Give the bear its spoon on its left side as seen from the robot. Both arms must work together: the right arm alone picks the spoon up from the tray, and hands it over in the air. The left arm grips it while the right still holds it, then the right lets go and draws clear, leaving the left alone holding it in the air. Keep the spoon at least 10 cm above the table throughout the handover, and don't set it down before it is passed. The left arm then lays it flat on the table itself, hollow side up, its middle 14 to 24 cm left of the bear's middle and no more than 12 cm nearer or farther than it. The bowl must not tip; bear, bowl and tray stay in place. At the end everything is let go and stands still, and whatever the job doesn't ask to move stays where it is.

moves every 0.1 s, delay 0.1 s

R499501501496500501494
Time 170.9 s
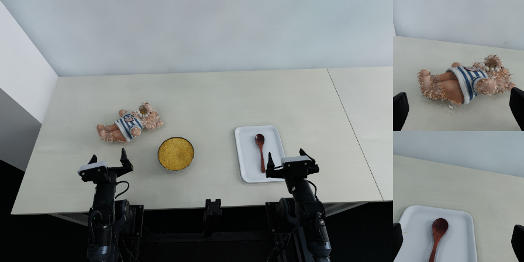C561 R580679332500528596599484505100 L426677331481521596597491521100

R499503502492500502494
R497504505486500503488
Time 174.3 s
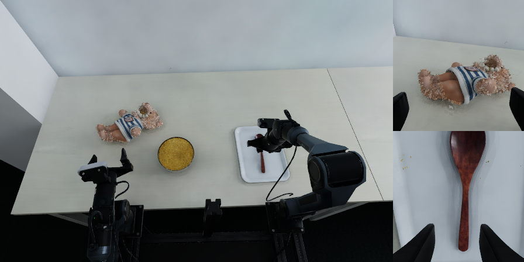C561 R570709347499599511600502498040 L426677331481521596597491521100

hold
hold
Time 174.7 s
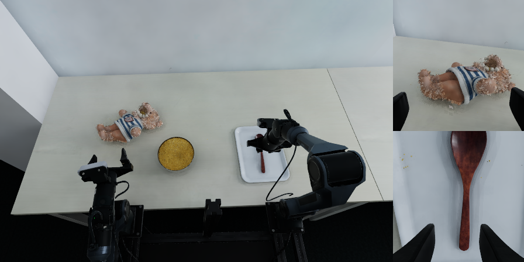C561 R570709347499599511600502498040 L426677331481521596597491521100

R505513508493500500500
R506517509492500500500
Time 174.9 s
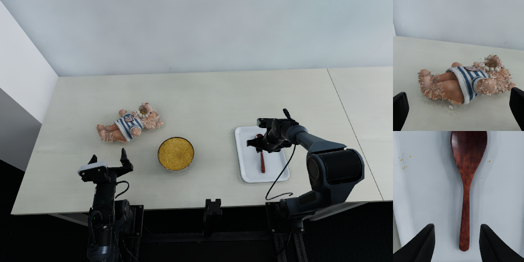C561 R570711348499600508600501498040 L426677331481521596597491521100

R506517508492500500500
R505516505493500500500
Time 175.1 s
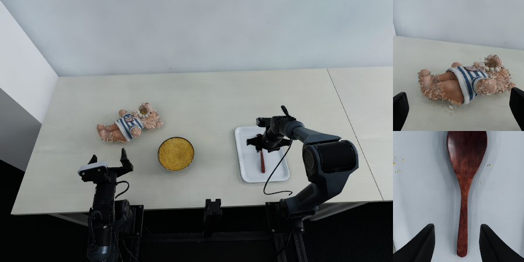C561 R571714349500600503600500498040 L426677331481521596597491521100

R504515504494501500500
R503514502496501500500
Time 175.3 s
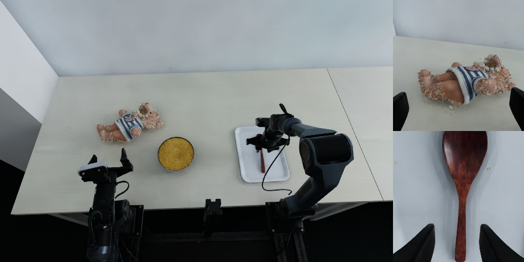C561 R572716350500600499600500498040 L426677331481521596597491521100

R503513501496501500500
R502512501497501500500
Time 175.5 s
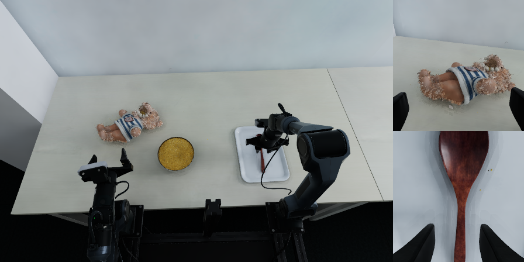C561 R572719350500600496600500498040 L426677331481521596597491521100

R502511503
R502508503499501500500
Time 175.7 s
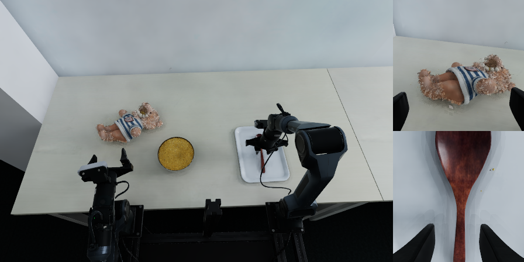C561 R572721350501600493600499497040 L426677331481521596597491521100

R502507503
R502507504
